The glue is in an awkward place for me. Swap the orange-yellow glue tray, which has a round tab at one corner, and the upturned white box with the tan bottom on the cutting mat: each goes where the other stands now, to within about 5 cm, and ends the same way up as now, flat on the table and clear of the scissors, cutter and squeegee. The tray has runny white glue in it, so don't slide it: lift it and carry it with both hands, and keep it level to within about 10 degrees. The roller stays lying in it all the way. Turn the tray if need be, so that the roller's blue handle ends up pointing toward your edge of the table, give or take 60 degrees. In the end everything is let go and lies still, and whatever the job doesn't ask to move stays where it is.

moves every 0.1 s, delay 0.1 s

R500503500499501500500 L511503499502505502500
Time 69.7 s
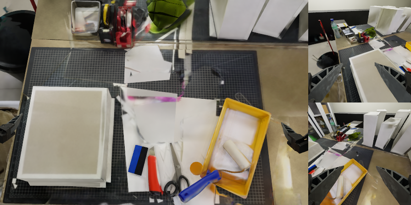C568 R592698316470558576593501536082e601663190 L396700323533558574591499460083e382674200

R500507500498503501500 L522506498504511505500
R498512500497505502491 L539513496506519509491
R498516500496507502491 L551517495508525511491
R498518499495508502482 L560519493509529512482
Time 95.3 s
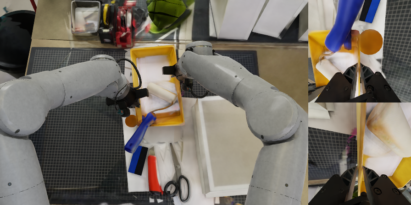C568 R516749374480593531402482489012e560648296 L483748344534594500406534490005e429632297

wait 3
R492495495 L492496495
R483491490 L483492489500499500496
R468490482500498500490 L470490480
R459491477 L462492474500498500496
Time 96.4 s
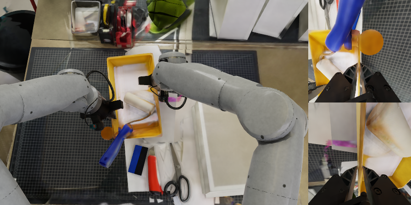C568 R494745362479593530403482487012e554644297 L462744331534594502407534487005e411624287

R453500473500497500490 L457501469499497500496e461500467
R454500472500496500490 L458501469499497500496
R453501472500496500490 L457501468499497500496
R453501472501496499490 L457501468499497500496
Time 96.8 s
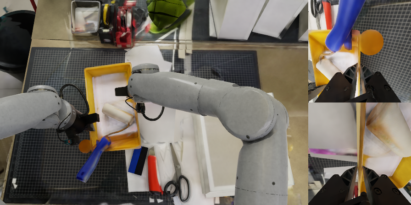C568 R475744352478593529403482484012e545644298 L444744320534594504407534484005e396623274

R453501472501496499490 L458501468499497500496
R453501473500497499490e470510498 L458500469499497500496
R453501473500497500490e470512497 L458500469499497500496e479504457
R453501473500497500490 L458501470499497500496e485501460
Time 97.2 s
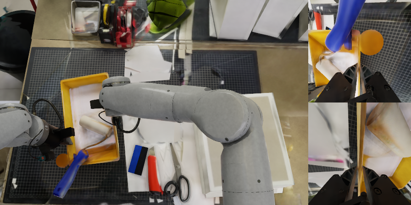C568 R456744342477593529404482480012e533646298 L426744309534594505408534481005e386623260

R464514480 L469514476499497500496
R473527486501498500490 L477527483
R487530491 L489529489
R495526495 L497525493
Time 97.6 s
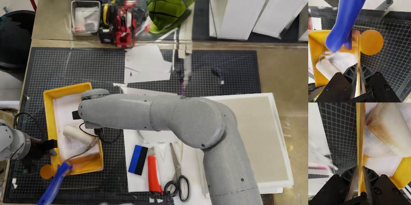C568 R444750336476593528404483477012e523652297 L415750302534594506409534479005e380627251

R499517498e500518500 L500517497
R499512498e502516500 L500512498
R499506498499500501525 L499506498499500500532
R499502499499500501525 L499502498499500500532
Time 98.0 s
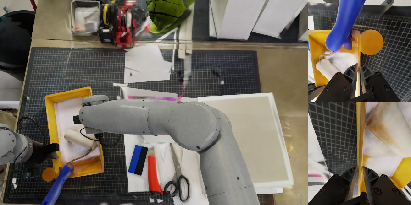C568 R443757336476593529404483477016e522658296 L414756302534594506409534478012e378633252

R499501498499500500519 L500501498500500500524
R499502497 L500501498500500500506
R498502496
R498502495
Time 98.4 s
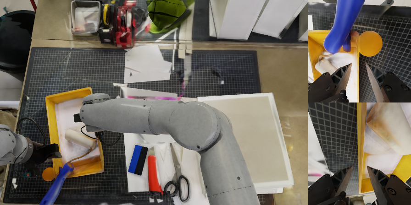C568 R444756337476593529404483478035e522658296 L414757301534594506409534477035e378634252

R499502496
R499501497
hold
hold
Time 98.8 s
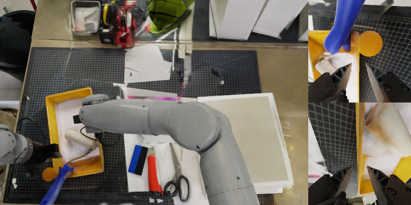C568 R443757336476593528404483477035e522658296 L414757301534594506409534478035e378633251

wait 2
R503488499 L496488499
R505475499 L491475498
R507452502501500501514 L487454500500500501514
R509437503501500501514 L486440499500500501514
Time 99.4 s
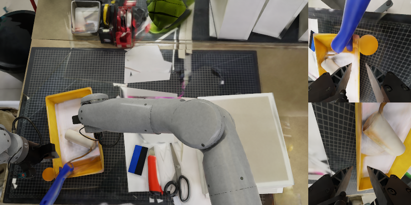C568 R444750334476593527404482477038e524654297 L413750300535594504409535477038e380627250

R506439505502500500508 L489442502501500501509
R503448506 L494452503
R500472503 L498474502
R500489504 L498491502
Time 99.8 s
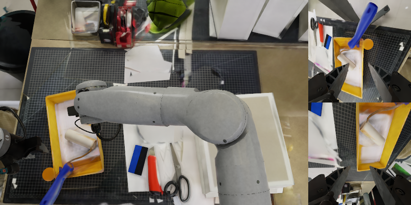C568 R445730334476593528404483476049e530642297 L410730300534594504409535478049e388611244

R502499502
R502499502
R502499502
R501499502
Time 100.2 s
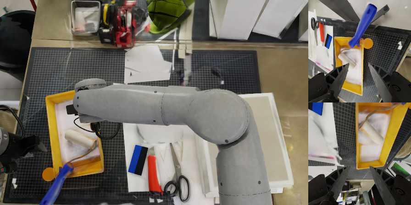C568 R445729334476593528404483476049e530641297 L410729300534594505409534478049e389610243

hold
hold
hold
hold
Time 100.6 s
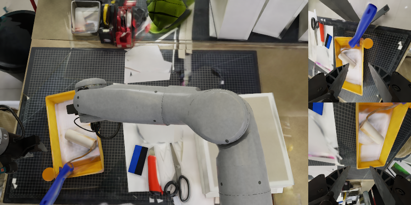C568 R446729335476593528404483476049e530641297 L410729300534594505409534478049e389610243

hold
hold
hold
hold
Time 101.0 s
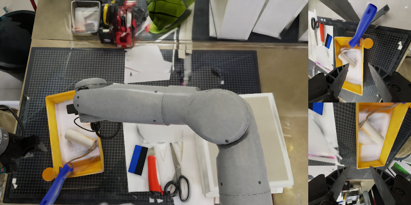C568 R446728335476593528404483476049e530641297 L410729300534594505409534478049e389610243

done
